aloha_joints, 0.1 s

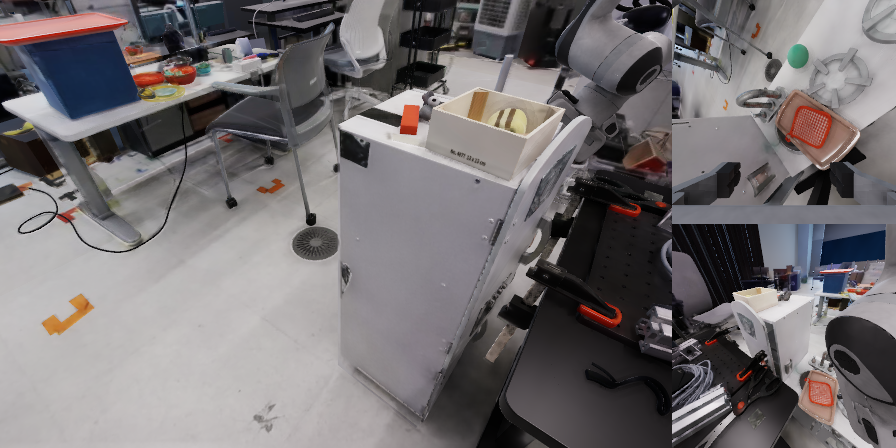R joints -33 66 -9 -95 74 137 -14, 461 -335 -156, 37 41 -84, -58 -60 -55, 78. Camera 360 537 239, 50 -57 -65, -75 -66 -1
[-0.572, 1.160, -0.157, -1.661, 1.292, 2.388, -0.251, 1.00]

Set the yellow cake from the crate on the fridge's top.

[-0.506, 0.988, -0.184, -1.826, 1.271, 2.439, -0.159, 1.00]
